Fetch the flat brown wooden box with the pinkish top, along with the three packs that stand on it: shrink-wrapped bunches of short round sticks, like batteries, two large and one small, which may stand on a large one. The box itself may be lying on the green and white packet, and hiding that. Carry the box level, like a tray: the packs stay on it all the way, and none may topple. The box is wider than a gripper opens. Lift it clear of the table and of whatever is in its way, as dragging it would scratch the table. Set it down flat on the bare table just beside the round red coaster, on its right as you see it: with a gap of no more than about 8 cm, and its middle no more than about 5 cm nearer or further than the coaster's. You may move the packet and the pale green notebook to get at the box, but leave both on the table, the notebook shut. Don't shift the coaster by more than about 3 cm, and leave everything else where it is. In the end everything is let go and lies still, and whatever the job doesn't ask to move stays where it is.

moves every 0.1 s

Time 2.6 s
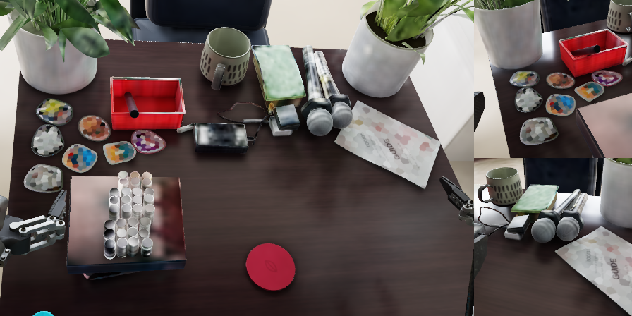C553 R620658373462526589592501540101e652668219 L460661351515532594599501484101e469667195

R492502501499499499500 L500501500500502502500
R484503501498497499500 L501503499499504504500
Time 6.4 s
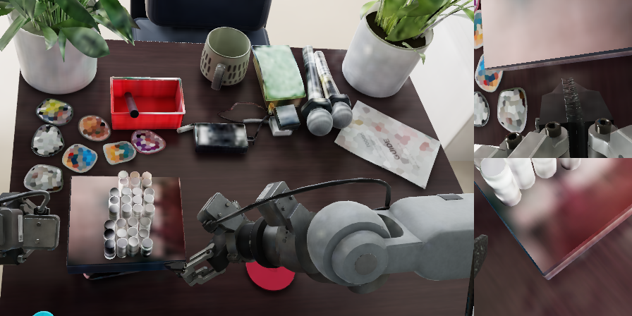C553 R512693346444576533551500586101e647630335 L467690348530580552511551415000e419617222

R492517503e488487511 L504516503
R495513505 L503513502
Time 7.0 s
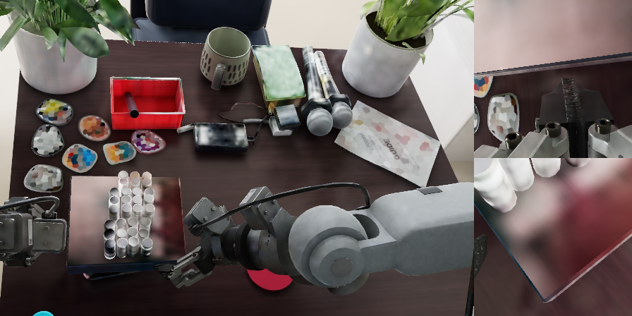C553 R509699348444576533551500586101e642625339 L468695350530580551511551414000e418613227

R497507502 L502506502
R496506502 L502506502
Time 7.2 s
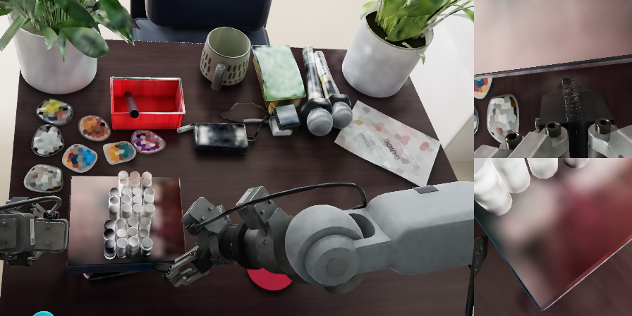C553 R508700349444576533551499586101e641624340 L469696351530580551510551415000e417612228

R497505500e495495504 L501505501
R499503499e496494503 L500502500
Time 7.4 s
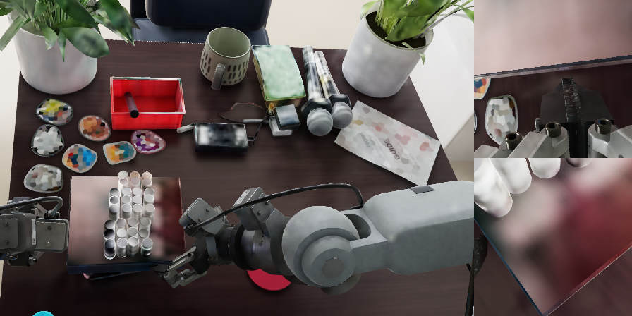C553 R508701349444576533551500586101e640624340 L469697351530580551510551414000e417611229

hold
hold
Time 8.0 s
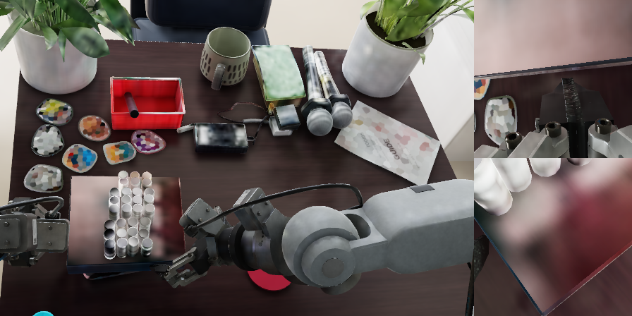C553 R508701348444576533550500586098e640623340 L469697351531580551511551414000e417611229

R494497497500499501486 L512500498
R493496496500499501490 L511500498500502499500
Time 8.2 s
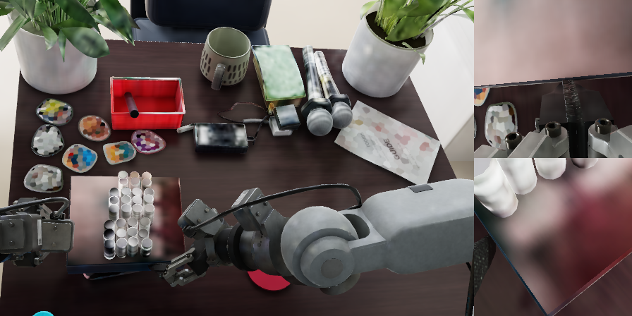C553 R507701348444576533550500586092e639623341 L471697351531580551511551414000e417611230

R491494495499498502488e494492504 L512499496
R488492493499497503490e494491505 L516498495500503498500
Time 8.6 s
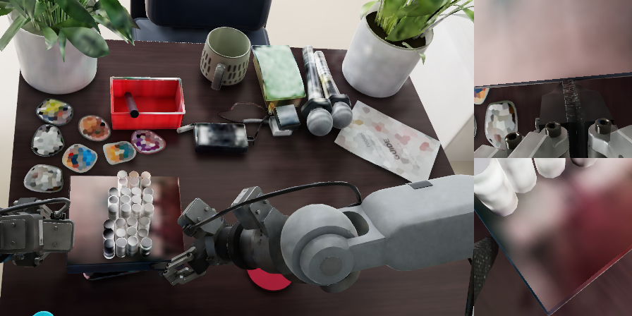C553 R507701348444577532550500587090e639621341 L470697351530580551511551414000e417610230

R485488490500497504490 L521496493500505497500
R485487491500497504490 L520496493500504497500
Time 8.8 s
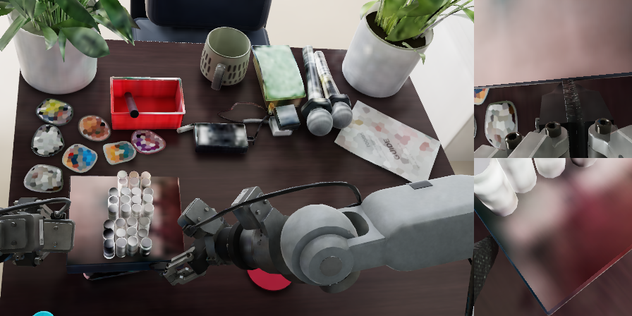C553 R507701348444577532550500587090e639621341 L470698351530580551510551414000e417610230

R484483491500497504490 L521493493500504497500
R484479491500497504490 L521490493500504497500
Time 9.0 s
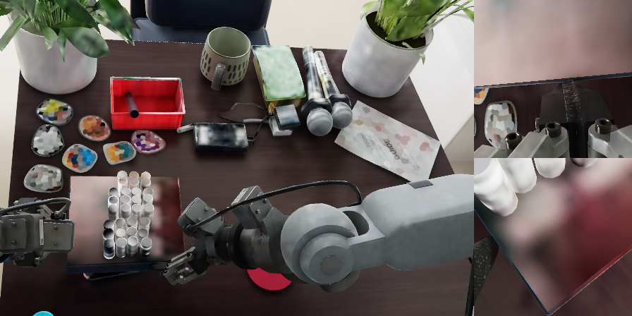C553 R507701348444577531550501587090e638620341 L470697351530581551510550414000e417611230

R484475492501497504490e495488504 L520486493500505497500
R484472493501498505490e495487504 L520482495501505497500
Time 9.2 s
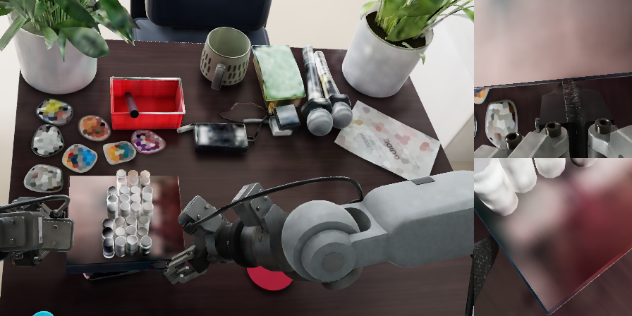C553 R507698348444577531550501587090e638618342 L470696350530581551510550414000e417611229

R485473494501498505490 L520481496501504497500
R486474494501497504490 L521482495501504497500
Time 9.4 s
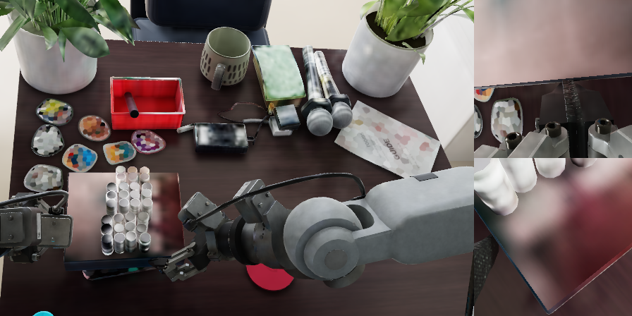C553 R507696348444577531550501587090e638616342 L470693350530581551510550414000e417612228

R486478494501497504490 L522486495501504497500
R486483494501498504490 L522491495501505497500
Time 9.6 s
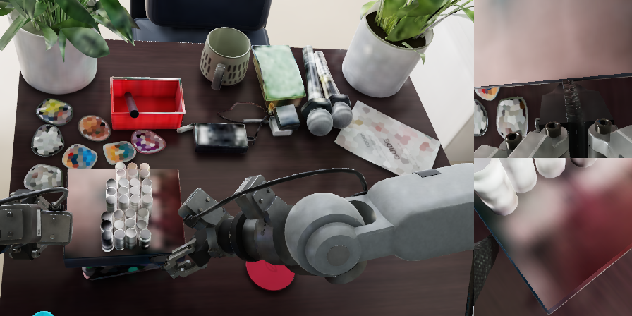C553 R507695348444577532550500587090e638616342 L470692351529581551511550414000e417612228

R486486492501498504490 L522494494500505497500
R486486493501497504490 L521494494500505497500
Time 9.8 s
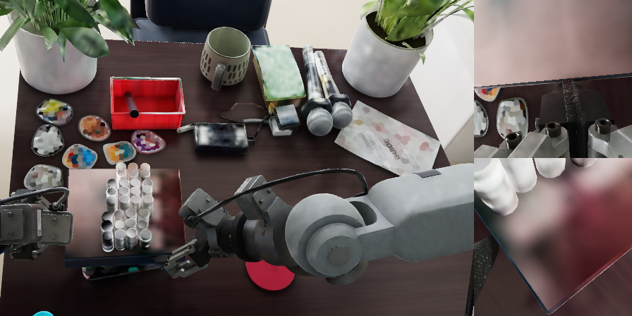C553 R507695348444577532550500587090e638616342 L470692351530581551510550414000e417612228

R486487493500497504490 L521494494500505496500
R486487493500497504490 L521494494500504496500
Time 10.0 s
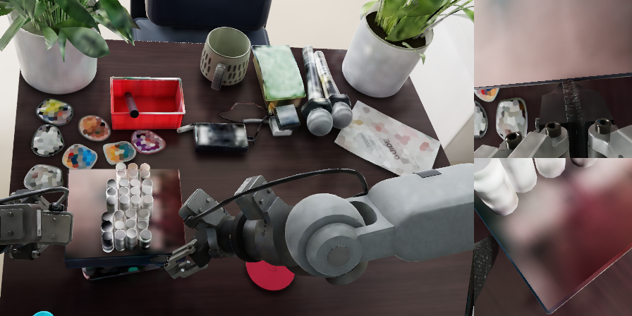C553 R507695348444577532550500587090e638615342 L470692351530581551510550414000e417612228

R486486493500497504490 L521494494501504496500
R486487493500497504490 L521494494501504497500
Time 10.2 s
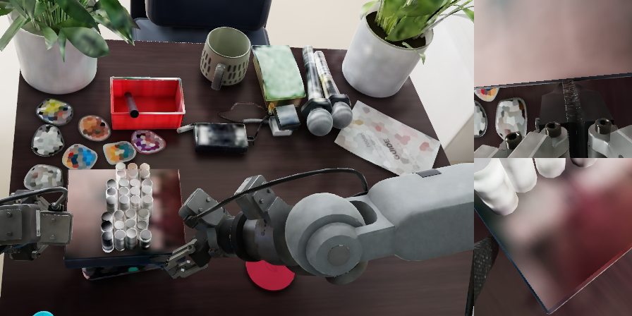C553 R507695348444577532550500587090e638615342 L470692351530581551511550414000e417613228

R486487493501498504490 L521494495501505497500
R486487493501498504490 L521494495500505497500
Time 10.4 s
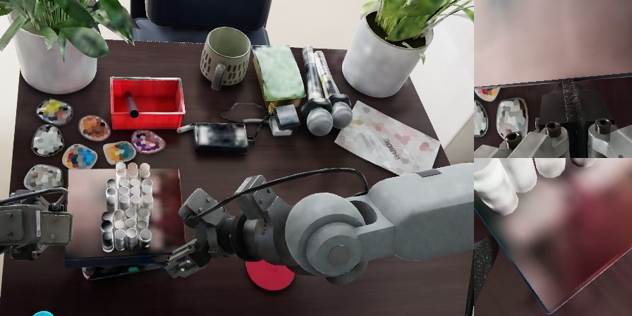C553 R507694348445577532550500587090e638615342 L470692351530580551510551414000e417613227

R486487493500498504490 L521494494500505497500
R485487493500497504490 L521495494500504497500
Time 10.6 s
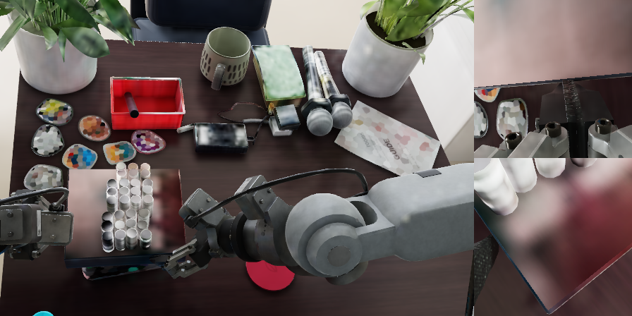C553 R507694348445577532550500587090e638615342 L470692351530581551510550414000e417612228

R485487493500497504490 L521494494500504497500
R485487493501497504490 L521494494500504497500
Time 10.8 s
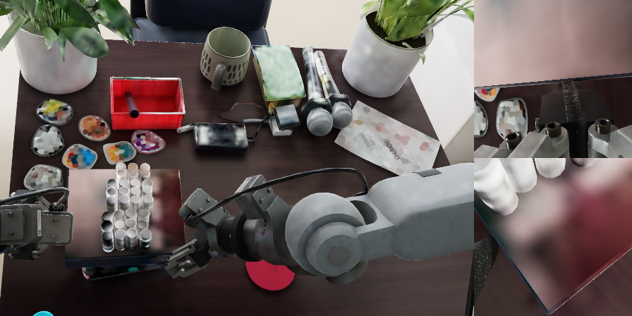C553 R507694348445577532550500587090e638615342 L470692351530581551510550414000e417612228

R485487493501497504490 L521494494500505496500
R485487493501497504490 L521494494501505496500
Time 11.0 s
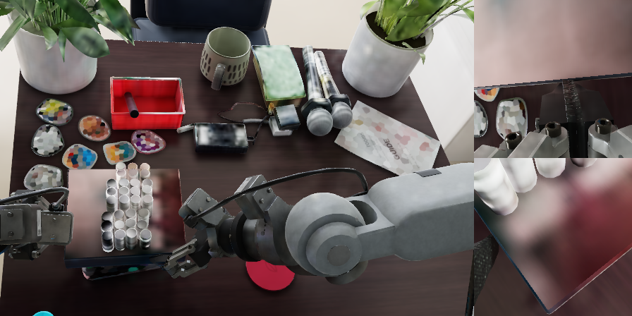C553 R507694348445577532550500587090e638615342 L470692351530581551510550414000e417613228

R486487493501497504490 L521494494501504497500
R486487493500497504490 L521494494500504497500
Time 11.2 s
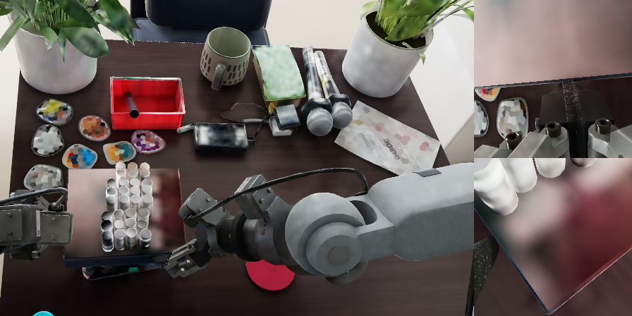C553 R507694348444577532550500587090e638615342 L470692351530581551511551414000e417613227

R486488493500498504490 L521495494500505497500
R486487493500498504490 L521494494500505497500
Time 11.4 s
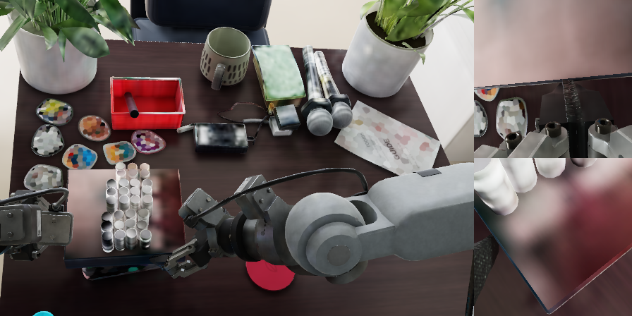C553 R507694348445577532550500587090e638615342 L470692351530581551510550414000e417613228

R486487493501498505490 L521494495500505497500
R485487493501497505490 L521494495501505497500
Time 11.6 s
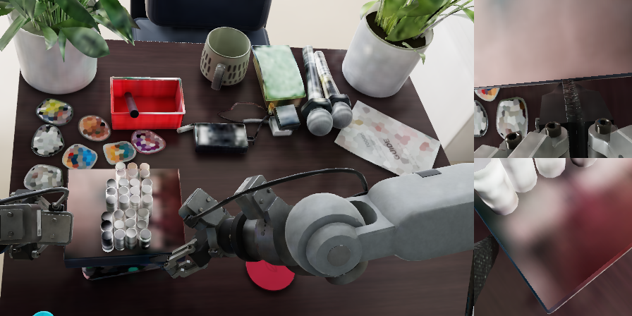C553 R507694348444577532550500587090e638615342 L470692351529581551510550414000e417613228

R486488493500497504490 L521494494501504496500
R486488492500497504490 L522495494500504496500
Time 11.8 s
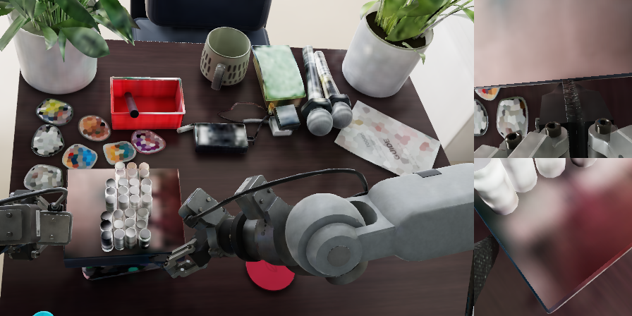C553 R507694348444577532550500587089e638615342 L470692351530581551511551414000e417613227

R486488493500498504490 L522495494500505497500
R486488493500498504490 L522494494500505497500
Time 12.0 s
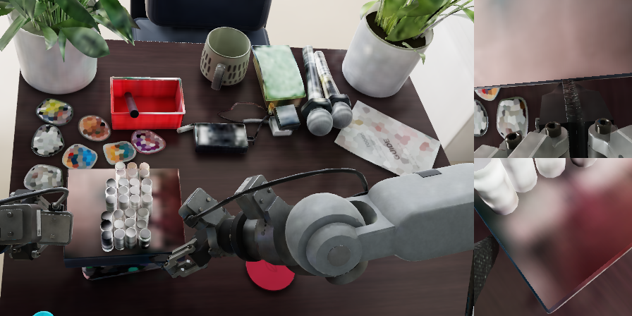C553 R507694348444577532550500587089e638615342 L470692351529581551510551414000e417613228

R486488492500497504490 L522494494500505496500
R486487493500497504490 L522494494500505496500
R490489493501497504490 L526493495500505496500
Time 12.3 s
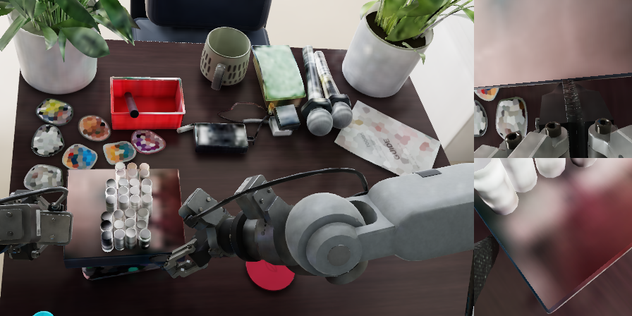C553 R507694348444577532550500587089e639615342 L470692351530581551510550414000e417612228

R493490493501497504490 L530493496501505497500
R503490493500497504490 L539493495500505497500
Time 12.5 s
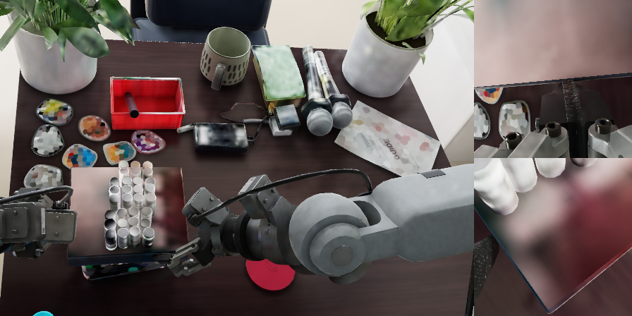C553 R509694349444576532550500587089e641615341 L472692352530581551511551414000e417611230

R511490492499497504490 L548493495500505496500
R519489493500497503490 L555493495500505496500
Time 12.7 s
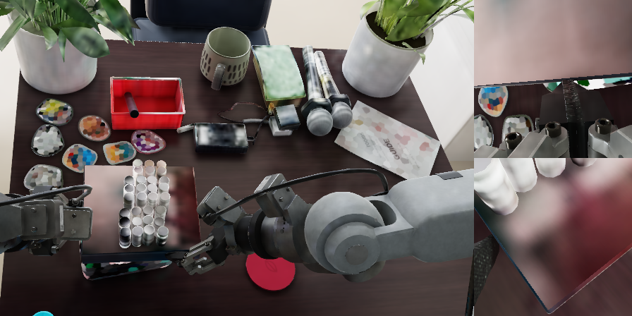C553 R515695350444576532550500586089e647614338 L478691353530580552511551415000e416608234

R522489492500497503490 L558494493500505497500
R516489491500497504490 L552494492500506497500
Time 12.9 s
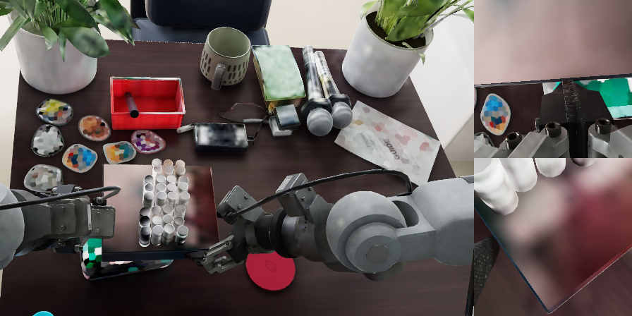C553 R521695351444576532551500586089e654613334 L485691354530580552511551415000e415603240

R516489491500496504490 L552494492500506497500
R519488492500496503490 L555494493499505497500
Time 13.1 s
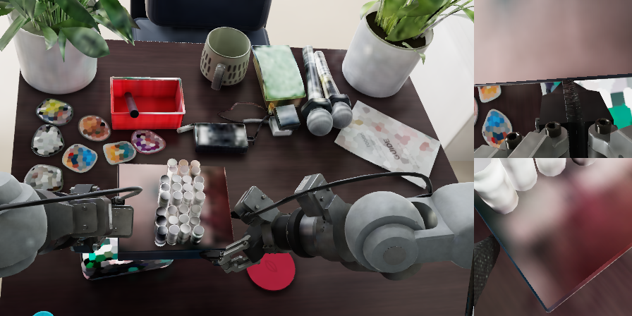C553 R528695352444576532550500586088e660612330 L491691355530580552512551415000e415599247

R515488491500496503490 L551494492500506497500
R514488491501496504490 L551493492500506497500
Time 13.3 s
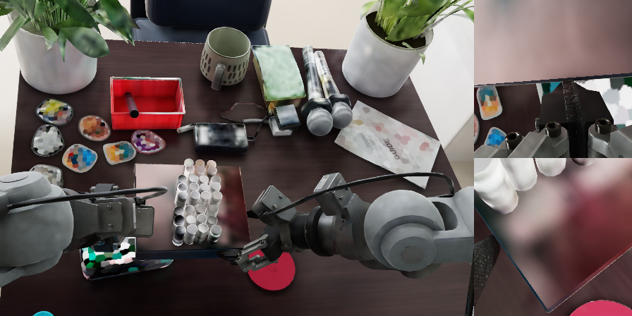C553 R534695352444576532550500587088e666610325 L497691356530580552511551415000e416595254

R518489491500496504490 L555493493500505497500
R515489491500497503490 L552492493501506497500
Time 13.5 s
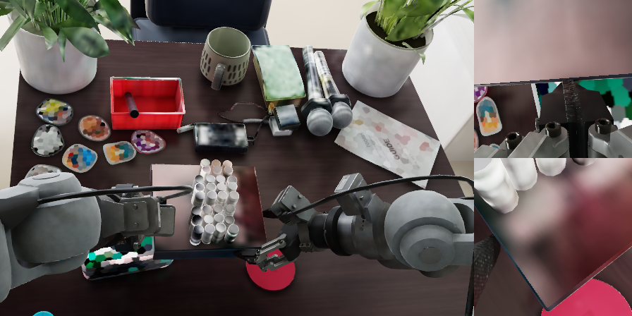C553 R541695353444576532550500587088e672609319 L504691357530580552511551415000e417592262

R514489490500497504490 L551493492501506497500
R517490489500496504490 L554494492500505497500
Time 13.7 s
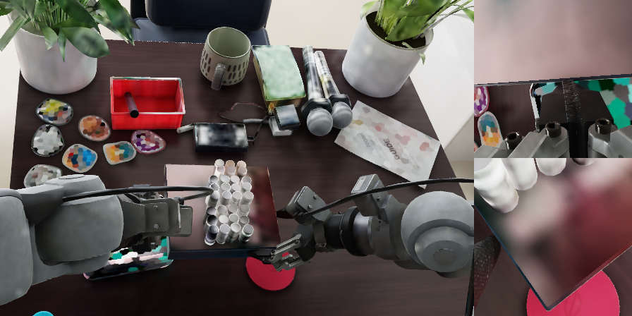C553 R547695354444576532550500587088e676608313 L510691357529580552511551415000e419590269

R514491489500496504490e517492473 L551493492500505496500e517486540
R513491488500496504490 L551493493501505496500e519487540
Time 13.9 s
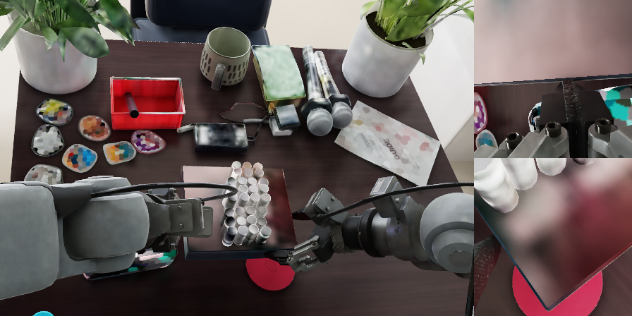C553 R553695354444576532550500587087e681607306 L516691358530580552512551415000e422588278

R516490488500496504490 L553493492501505497500
R512490487500496504490 L550493492501505497500
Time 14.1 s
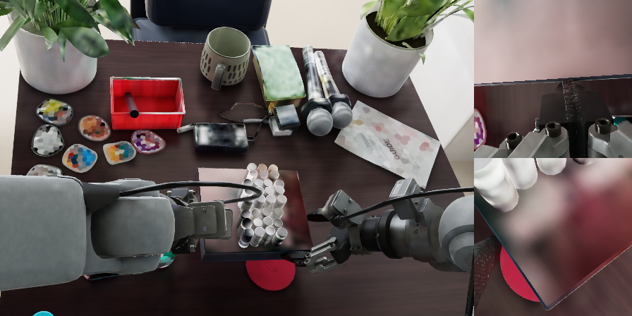C553 R560696354444576532550500587087e685606299 L523692358529580552512551415000e426587285

R511491487500496504490 L550493493501505496500
R515493486500496504490 L553494492501505496500e531489541
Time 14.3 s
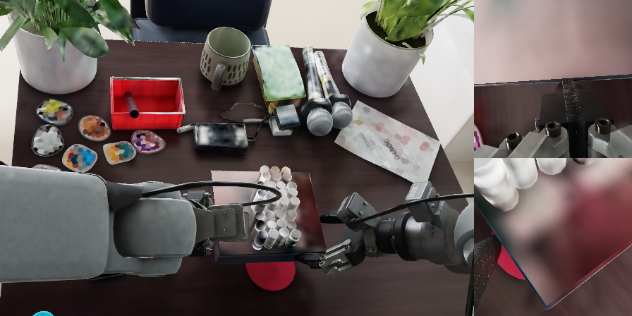C553 R566696354444576532549500587087e688606292 L529692357529581551512550414000e429587292

R511493487500496504490 L550492494502505496500e533484538
R510493487500496504490 L550492494502505496500
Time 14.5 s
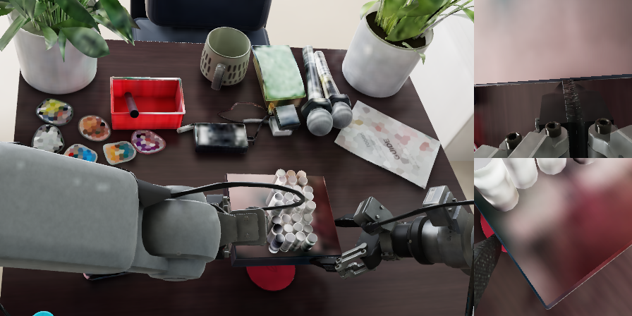C553 R573697353444577532549500587086e690607285 L535693357529581551511550414000e435585300

R513493487500496504490 L553494494502504495500
R509494487499497504490 L550492495502504496500e535493532
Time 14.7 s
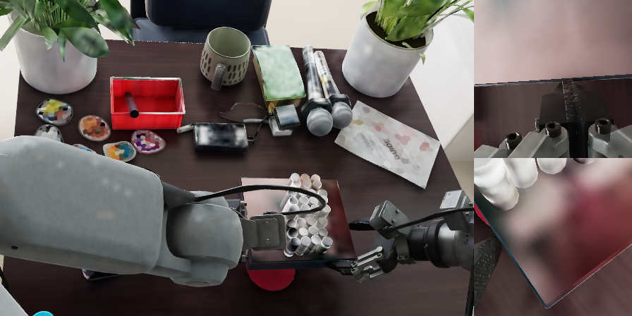C553 R579698353445577532550500587086e692607278 L542694357529581551511550414000e441585307

R508494487500496505490 L550492494502504496500e540488531
R512494487501495505490 L554492494502505495500
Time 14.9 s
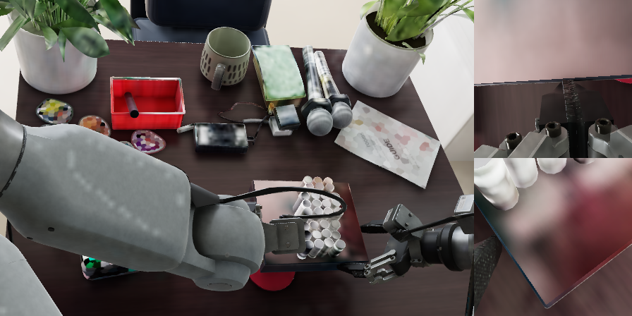C553 R585699352444577532549500587086e693607272 L548695356529581551511551414000e448584313

R508495486500496505490 L551493494502504494500
R508495487500496504490 L551492495502503495500e540495524
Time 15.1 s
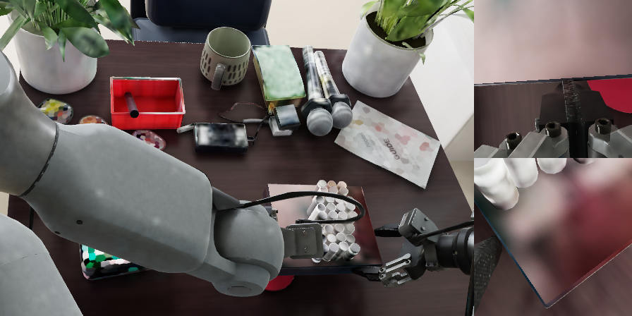C553 R591700352444577532550500587086e693608266 L554696356529581551511550414000e454585318

R511496486500496504490 L554493493501503495500e549490525
R508495488500496505490 L551491495502504495500
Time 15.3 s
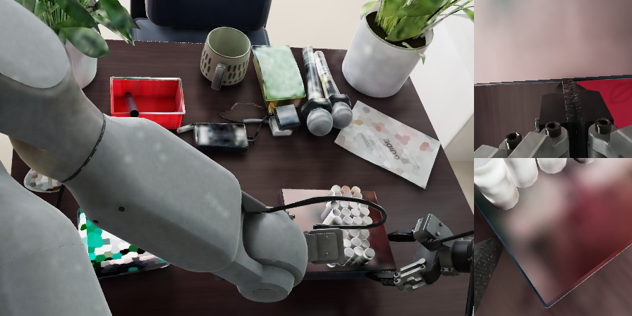C553 R598701351445577532550500587086e693608261 L560697355529581551511550414000e463583322

R506497488500495505490e499494488 L550494495502504495500
R508499488500495504490e499492490 L553496495502503494500e544501517
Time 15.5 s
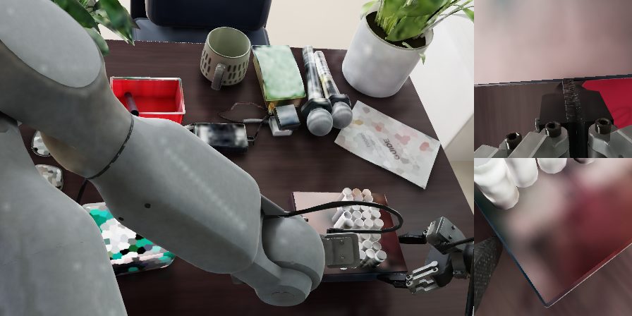C553 R604703351444577532550500587086e693607258 L566699355529581551511550414000e469584326

R506500487499496504490 L551496493501503494500e543499514
R495504490500496505490 L541500495502503495500
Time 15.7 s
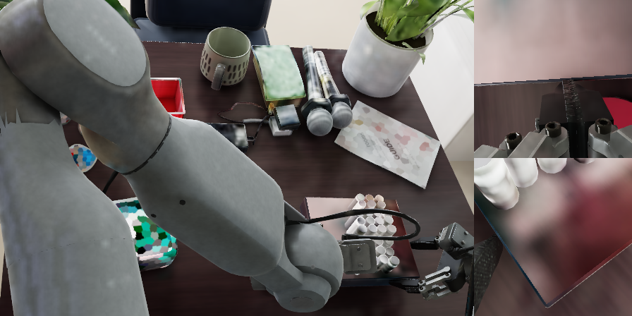C553 R609705350445577532550500586085e693606256 L572701354529581551511551415000e476584329

R486506492501495505490 L532504497502503495500
R482507490500495504490 L528505495501503494500
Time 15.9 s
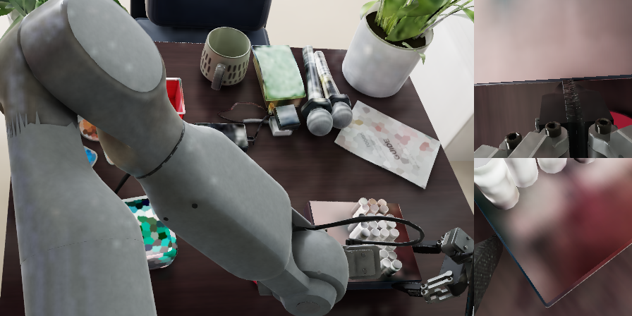C553 R611708350444577532550500586085e693606256 L574704354529581552511551415000e479587330

R480504492500495504490 L526502496501503494500
R478498492500495504490 L525497496501503495500
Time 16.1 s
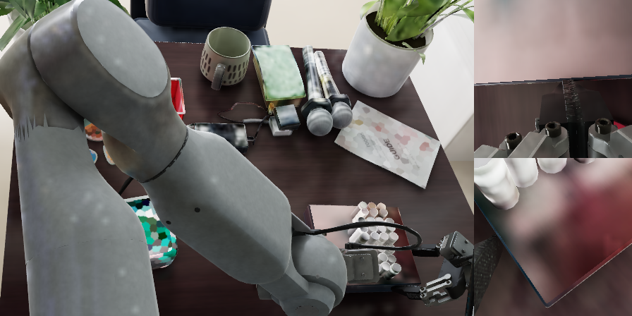C553 R612710350445577532550500586085e693606257 L574706354530581551511551414000e480589331

R477497493501495505490 L523495497501503495500
R475497493501495505490 L522495497501502494500
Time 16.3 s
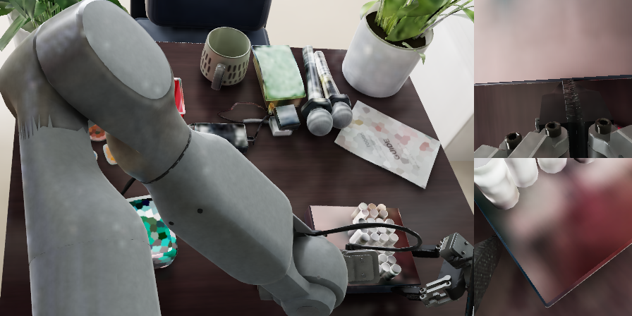C553 R612712350445577532551500586085e693606258 L575707354529581551511551414000e481590331

R475498492500494504490 L522496496501502494500
R475495493500494504490 L522493497502503495500
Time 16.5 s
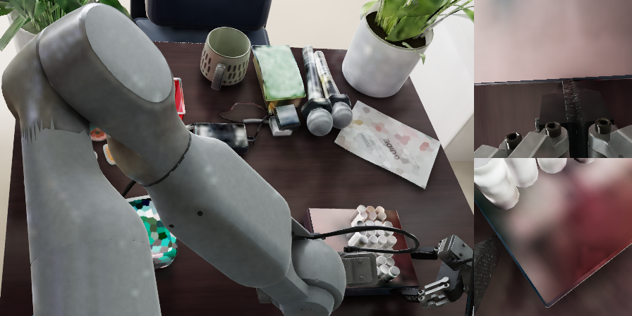C553 R612713350445577532550500586085e693606259 L575709354529581551511550414000e481591332

R475495493500495505490 L521493497502503495500
R475496492500495505490 L521494496501503495500
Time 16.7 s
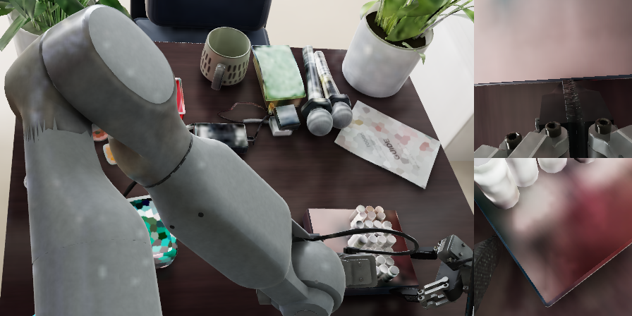C553 R612713350444577532550500587085e693606259 L575710354529580552511551415000e482592332

R476497491500495504490 L520495495500503495500
R475496490500495504490 L520494495500503495500
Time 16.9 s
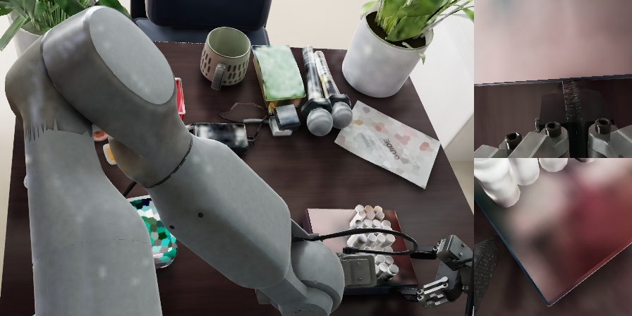C553 R612713351444576533550500586085e693606260 L575710355529580552511551415000e482592332

R475495490499495504490 L521493494500503495500
R476495489499495504490 L521492494500503495500
